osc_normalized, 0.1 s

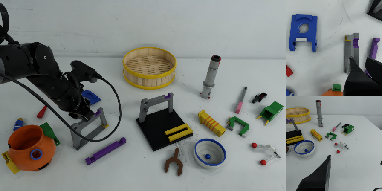R 172 -321 139, 93 -11 -35, -9 -99 5, 100. L 391 172 104, 26 -23 -94, -65 -76 1, 27. Camera 14 19 515, 74 -1 -67, 0 -100 1

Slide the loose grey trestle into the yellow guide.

[0.000, 0.000, 0.000, 0.000, 0.000, 0.000, -1.00, 0.010, -0.004, -0.027, 0.000, 0.000, 0.000, 0.48]
